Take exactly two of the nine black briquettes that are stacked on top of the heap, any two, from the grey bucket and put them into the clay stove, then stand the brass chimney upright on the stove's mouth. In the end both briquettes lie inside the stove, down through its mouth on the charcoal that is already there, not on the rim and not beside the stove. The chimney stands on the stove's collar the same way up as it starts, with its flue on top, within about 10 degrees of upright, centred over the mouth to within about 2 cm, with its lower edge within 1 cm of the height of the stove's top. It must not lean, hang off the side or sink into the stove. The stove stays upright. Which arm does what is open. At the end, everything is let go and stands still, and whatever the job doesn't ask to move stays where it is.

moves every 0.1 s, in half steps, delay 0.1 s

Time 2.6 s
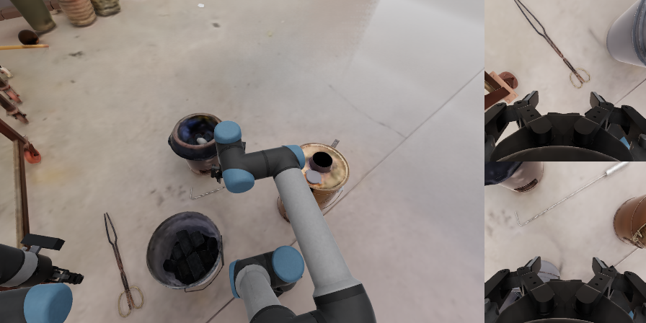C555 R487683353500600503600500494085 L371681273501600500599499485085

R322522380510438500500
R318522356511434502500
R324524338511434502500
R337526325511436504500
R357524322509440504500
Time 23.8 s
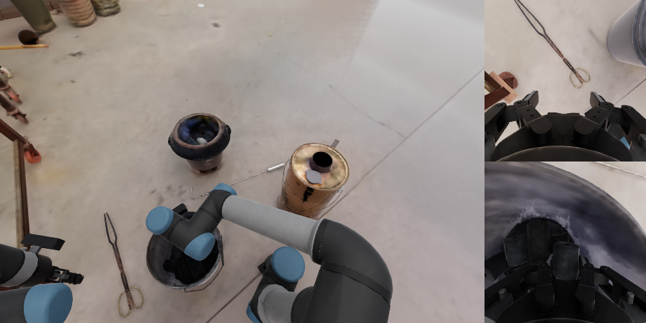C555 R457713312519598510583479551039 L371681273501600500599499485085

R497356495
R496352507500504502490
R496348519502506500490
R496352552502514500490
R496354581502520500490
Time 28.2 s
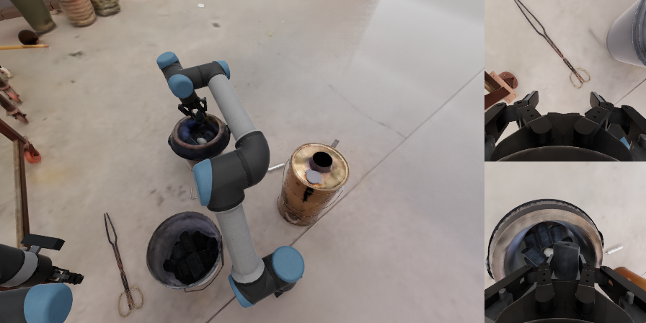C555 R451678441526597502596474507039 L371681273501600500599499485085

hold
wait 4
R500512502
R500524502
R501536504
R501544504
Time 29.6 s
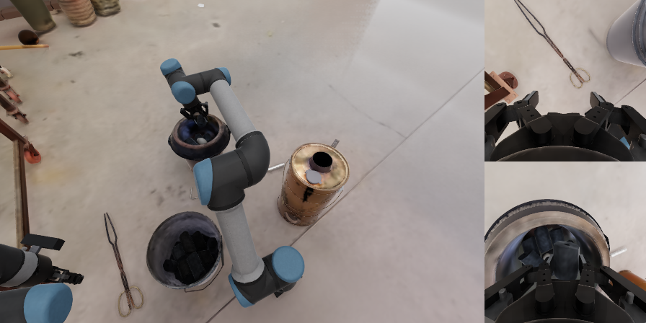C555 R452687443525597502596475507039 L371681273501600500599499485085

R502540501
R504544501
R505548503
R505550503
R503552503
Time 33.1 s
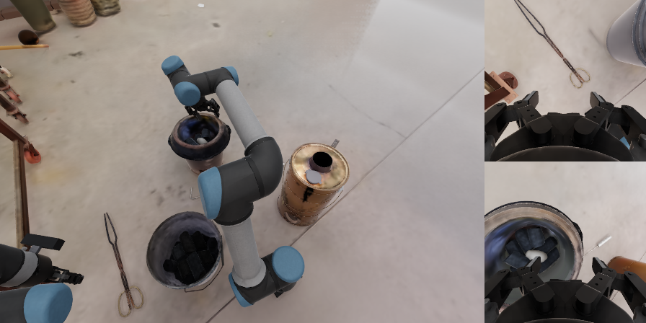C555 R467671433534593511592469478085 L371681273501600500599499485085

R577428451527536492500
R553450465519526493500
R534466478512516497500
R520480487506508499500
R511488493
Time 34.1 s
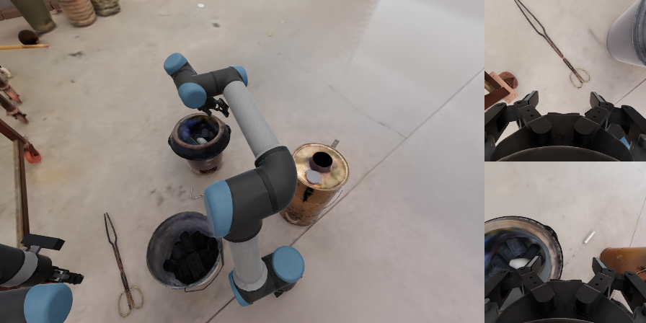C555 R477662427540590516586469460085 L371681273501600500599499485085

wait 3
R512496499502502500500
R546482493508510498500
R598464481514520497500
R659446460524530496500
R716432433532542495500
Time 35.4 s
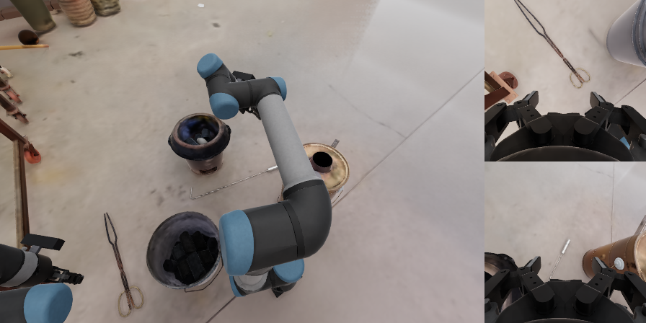C555 R519649412550584522568477431085 L371681273501600500599499485085

R698478347536552487500
R695492325538556485500
R653498355530544489500
R651508337532548486500
R637518332531548484500
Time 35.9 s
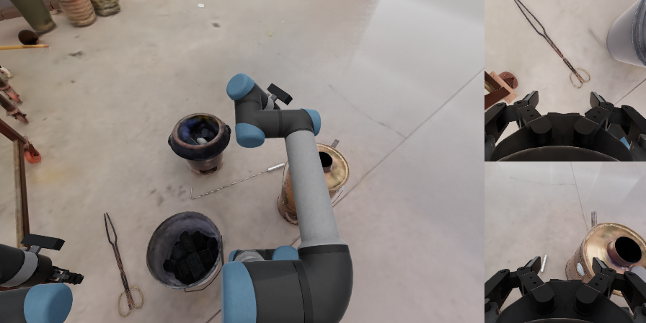C555 R545646391560577522548486413085 L371681273501600500599499485085

R627528330531548484500
R607532343529546485500
R580528376523536486500
R551522418514524490500
R528514452509514494500
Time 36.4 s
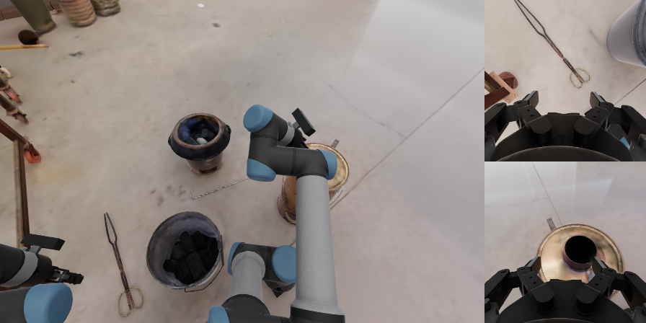C555 R563649368570569518526498404085 L371681273501600500599499485085

R515508476503506497500
R506504490
R503502497
hold
hold
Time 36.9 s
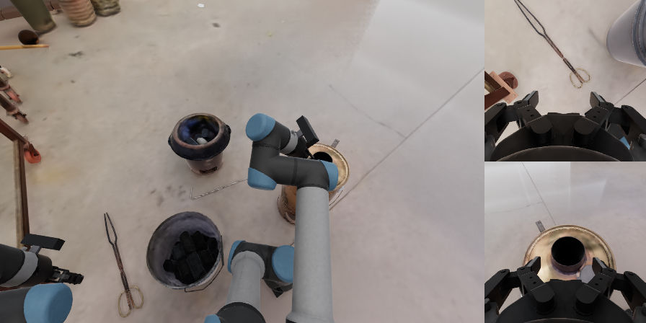C555 R566650363572567516522500403085 L371681273501600500599499485085

hold
R509510502
R517518502
R525524502
R530530503
R533532502
R533532502
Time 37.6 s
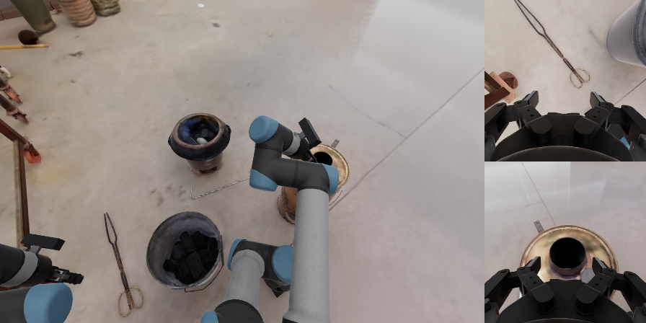C555 R569654364573567516522499403085 L371681273501600500599499485085

R534532504
R534532504
R534532506
R532532507
R526526506
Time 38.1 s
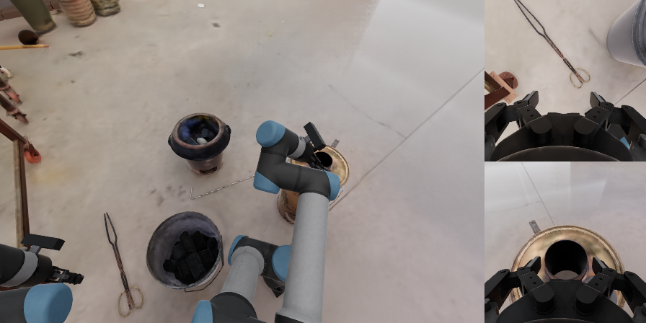C555 R574658364573567516522500403085 L371681273501600500599499485085

R520520506
R513514503500500500460
R507508503500500500460
R505506503500500500460
R502504501
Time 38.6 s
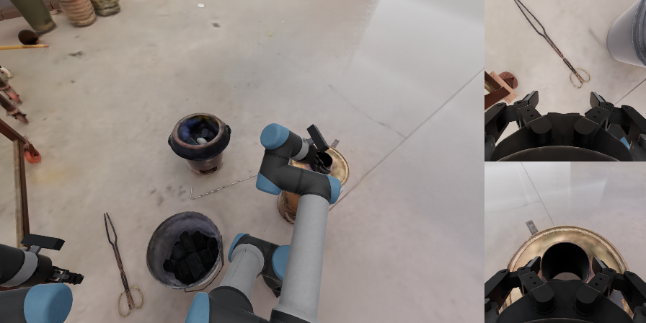C555 R576661365573567516522500402077 L371681273501600500599499485085

R500502502500500500460
R500502502500500500460
R500502500500500500460
R500502500500500500460
hold
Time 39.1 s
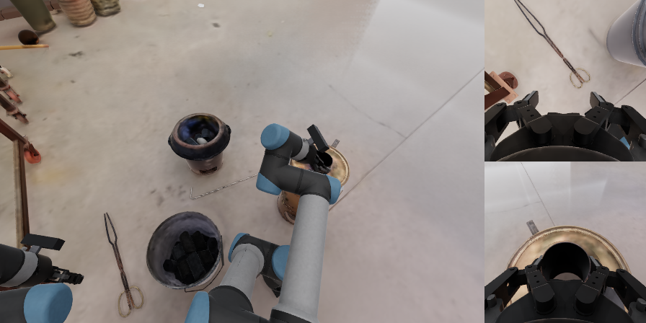C555 R577661365573566517522500402069 L371681273501600500599499485085

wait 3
R498486500
R498468500499496502490
R495434503499490502490
R489400507500486500490
R471366517502478500490
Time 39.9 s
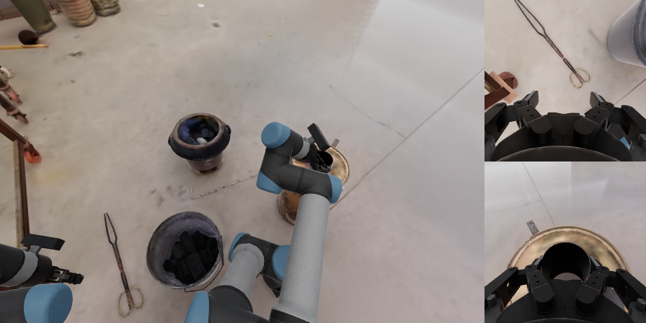C555 R576657365572568517525499403069 L371681273501600500599499485085

R455342525502472500490
R429336539502464500490
R438370533504470499490
R423374541504468499490
R409378548504466499490
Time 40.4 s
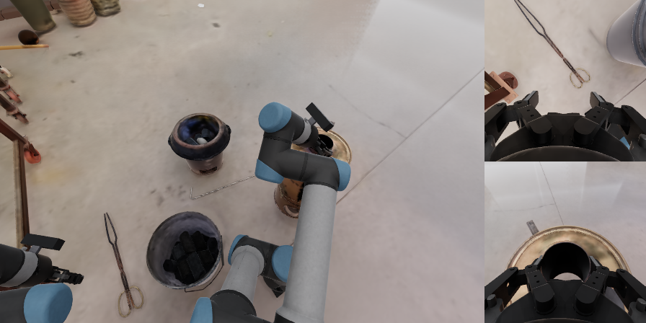C555 R570639369569568527537499407069 L371681273501600500599499485085

R392372558504460499490
R413396547502468500490
R403392552502466500490
R398390555502464500490
R387378560502460500490
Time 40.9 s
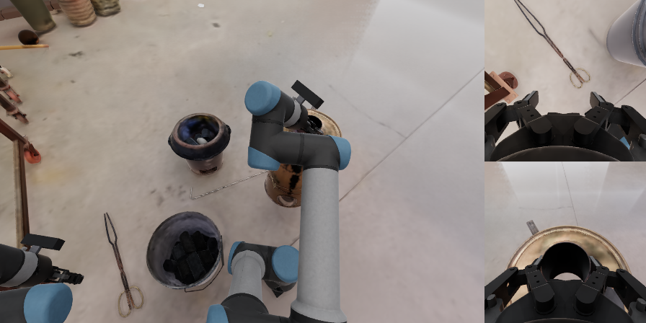C555 R555623378562568539554499416069 L371681273501600500599499485085

R409400548504468499490
R403394550504466499490
R397390553504464499490
R387378560504460499490
R406400547502468500490
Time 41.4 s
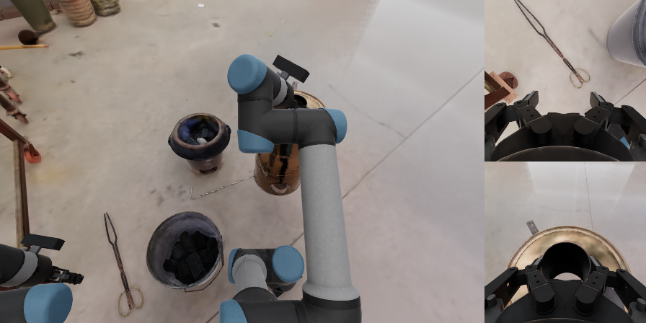C555 R540608386554568550569499427069 L371681273501600500599499485085

R400396548502466500490
R397392551502464501490
R395390551502462501490
R395388551502462501490
R410402544504468501490
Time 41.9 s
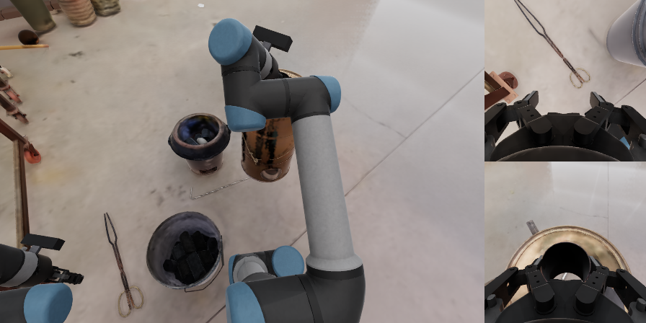C555 R525594395543568559581499441069 L371681273501600500599499485085

R424416534504474499490
R448440523504482499490
R468458512502488500490
R480472503502494500490
R489480498
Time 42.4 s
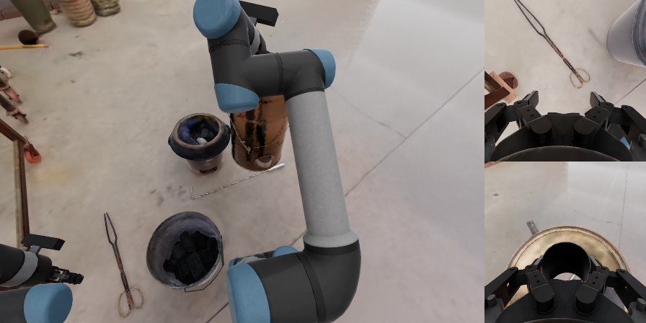C555 R517586400537568564587499450069 L371681273501600500599499485085

R493484496
R495486495
R497486495
R499490496
R500494498
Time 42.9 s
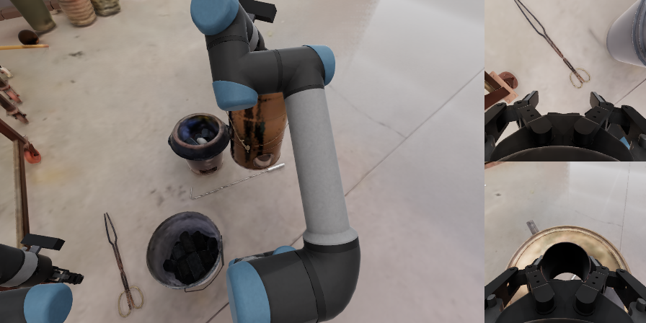C555 R516584399537567564587499451069 L371681273501600500599499485085

hold
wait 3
R476498522500492502490
R409494575499472502490
R307492642499444502490
R319492631499446502490
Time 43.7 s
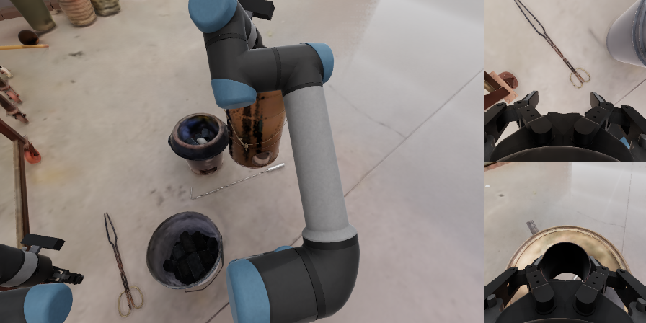C555 R512583402534567566589500454069 L371681273501600500599499485085

R235500665498426500490
R289504624500442500490
R224516637500428500490
R285516598502444500490
R251526596502438500490
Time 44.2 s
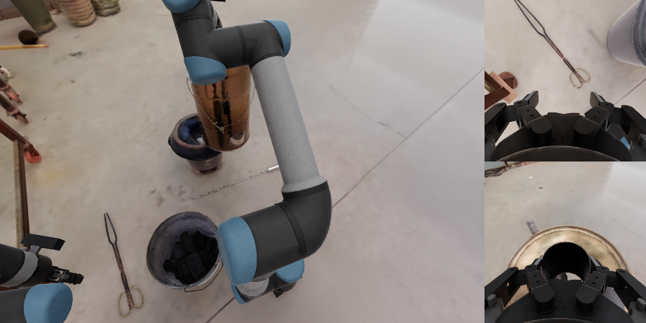C555 R475583426508568573599500489069 L371681273501600500599499485085

R279528575502446500490
R332522554502460500490
R388516532502474500490
R436510517502484500490
R469504507500492500490
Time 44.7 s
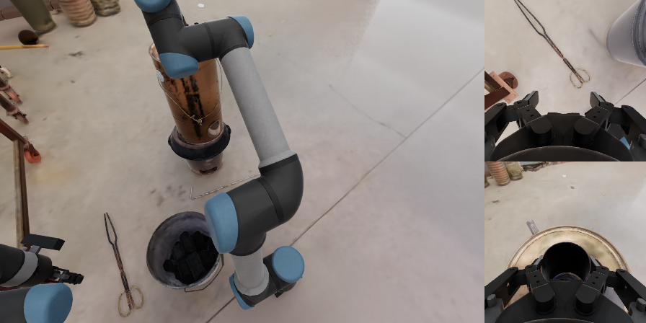C555 R449586435492567574599500511069 L371681273501600500599499485085

R484502504
R492500502
R496500501
hold
hold
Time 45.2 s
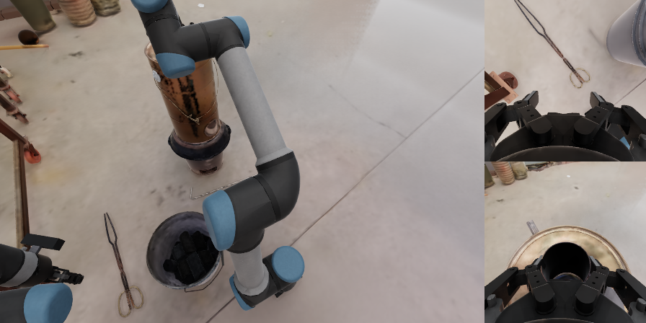C555 R447586435491567573599500513069 L371681273501600500599499485085

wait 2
R502502500
R502504500
R502506500
R502508501
R502508500
R504506499
R504506499
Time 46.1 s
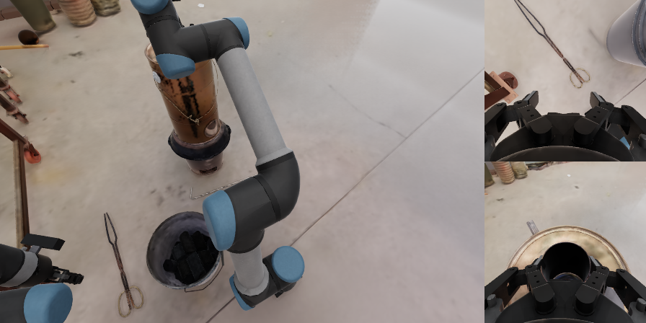C555 R447588436491568573599500513069 L371681273501600500599499485085

R504506499
R504506499
R504504499
R504504499
R504504499
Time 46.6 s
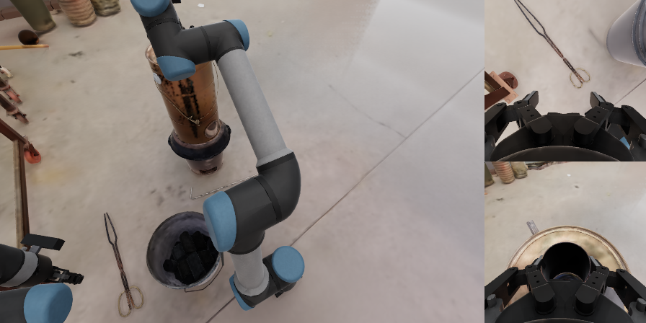C555 R447589436491568573599500513069 L371681273501600500599499485085

R504506499
R504506499
R504506499
R504506499
R504506499
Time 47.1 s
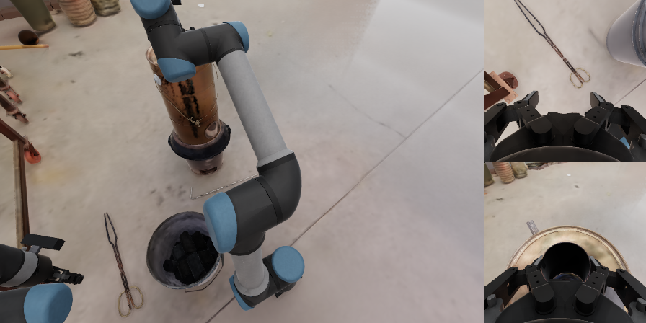C555 R447590436491568573599500513069 L371681273501600500599499485085

R504506499
R504508499
R504508499
R502510500
R502512500
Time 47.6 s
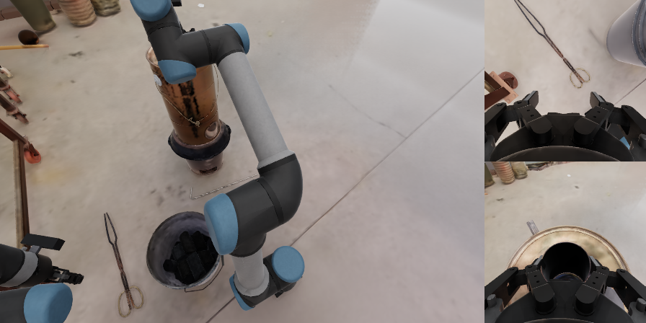C555 R447590435490567574599500513069 L371681273501600500599499485085

R502514501
R502516501
R500518502
R500520502
R500500500500500500490
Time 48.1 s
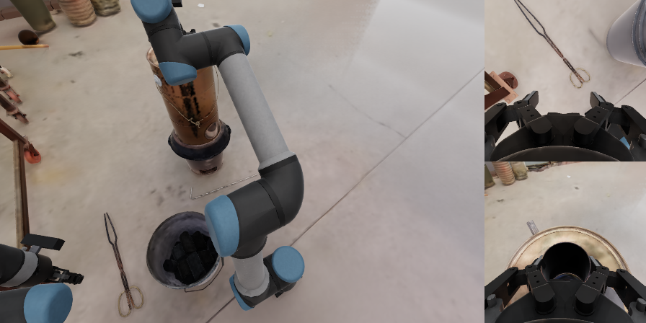C555 R447590435490566574599500513069 L371681273501600500599499485085

hold
hold
hold
R500500500500500500516
R500500500500500500516
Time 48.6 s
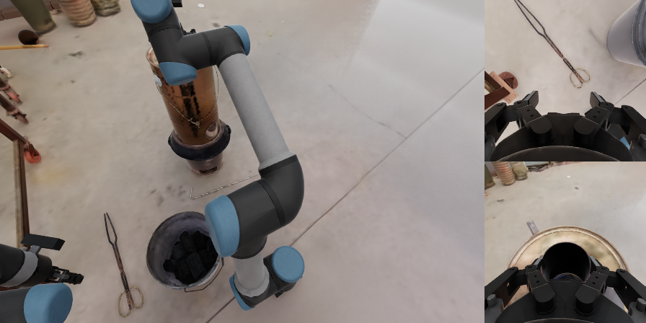C555 R447590435490566574599500513069 L371681273501600500599499485085

R500500500500500500516
R500500500500500500516
R502490489500500500513
R503480479
R505452454
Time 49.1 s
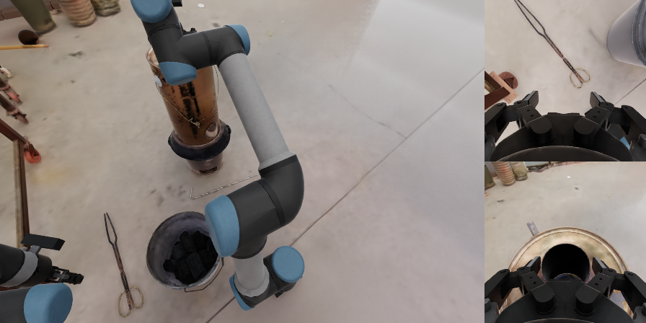C555 R447589434490566574599500513085 L371681273501600500599499485085

R508426430
R512406411
R514394400
R511404409
R510418422
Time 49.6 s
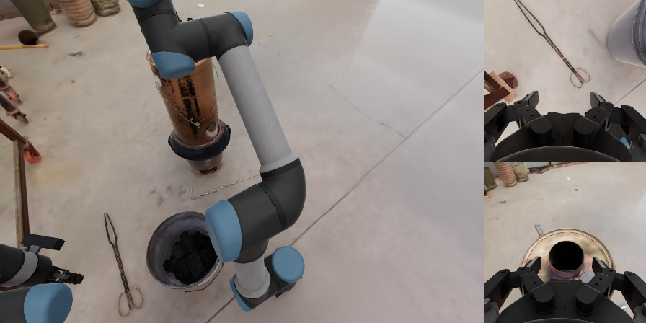C555 R449578425490566574599500513085 L371681273501600500599499485085

R508444445
R504468466
R502486481
R500498492
R500504498
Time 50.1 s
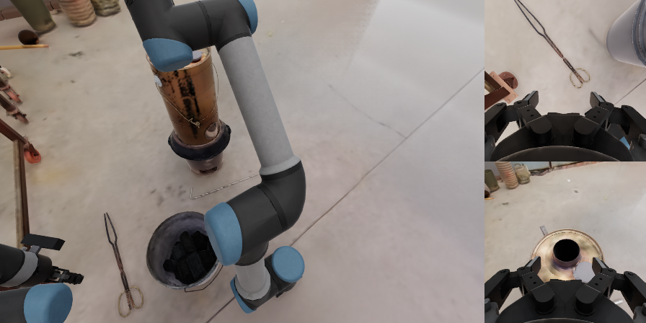C555 R450569416490566575599500513085 L371681273501600500599499485085

R500506500
R498506500
R498504500
R498504500
hold
hold
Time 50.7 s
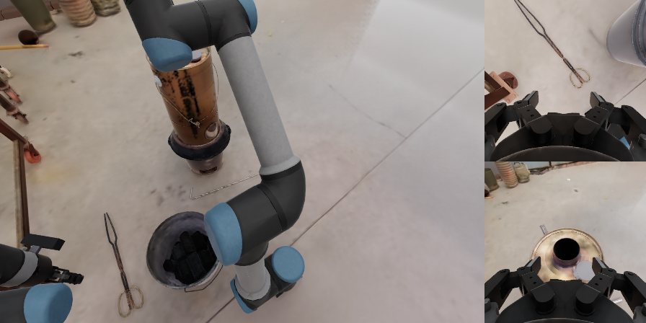C555 R450570416490566574599500513085 L371681273501600500599499485085

hold
hold
hold
hold
hold
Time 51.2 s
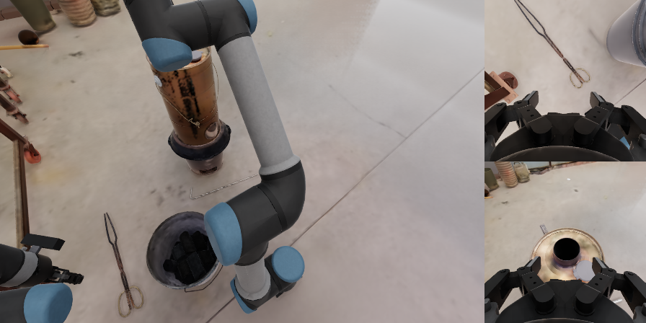C555 R450570416490566574599500513085 L371681273501600500599499485085

hold
hold
hold
hold
hold
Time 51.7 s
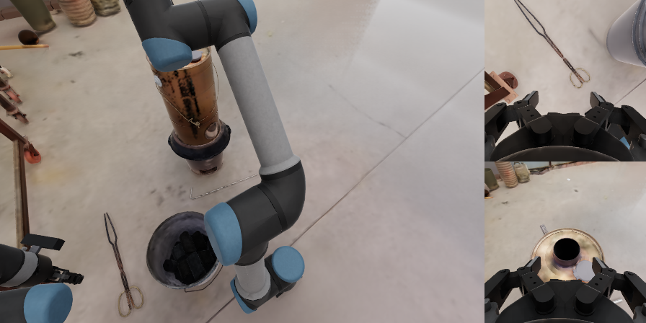C555 R450570416490566574599500513085 L371681273501600500599499485085

hold
hold
hold
hold
hold
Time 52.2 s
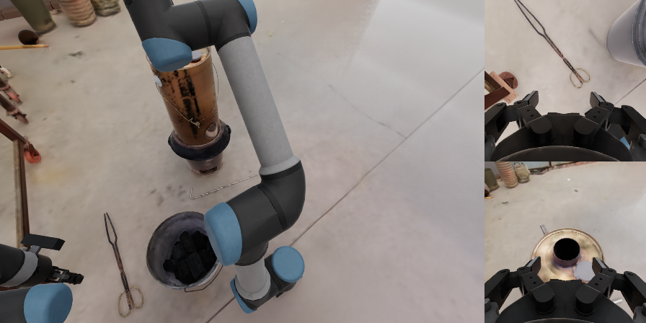C555 R450570416490566574599500513085 L371681273501600500599499485085

done
